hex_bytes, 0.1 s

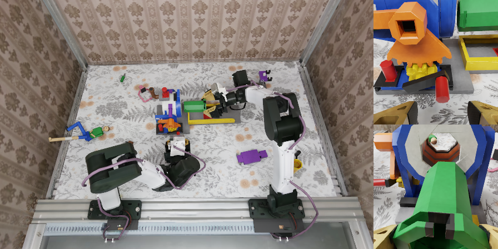R 53 849 568, -96 26 -10, -9 2 100, 63. L -63 877 412, -3 25 97, 100 1 3, 42. Camera 948, -3 87 49, 100 3 0

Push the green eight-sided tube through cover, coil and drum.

80980381C7FE7F87FBC388008008008008008008CE
